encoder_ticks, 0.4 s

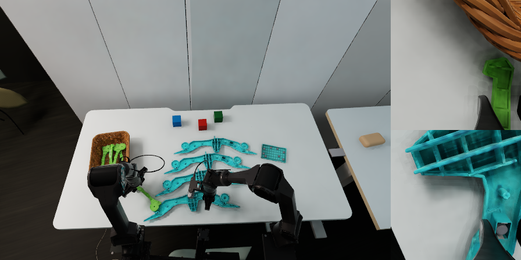R joints 56 116 -62 -5 40 -14, 181 -18 31, 1 0 -100, 97 -23 1, 30. L joints 3 107 -37 7 20 -58, 254 333 20, 3 5 -100, 81 -59 -1, 30. Camera -147 49 1095, 56 -2 -83, -6 -100 -2
2684,3373,1347,1987,2503,1888,30,2087,3266,1629,2122,2279,1386,30

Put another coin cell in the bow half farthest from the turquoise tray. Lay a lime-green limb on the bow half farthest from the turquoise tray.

2684,3384,1348,1986,2493,1890,31,2090,3220,1621,2109,2335,1405,32
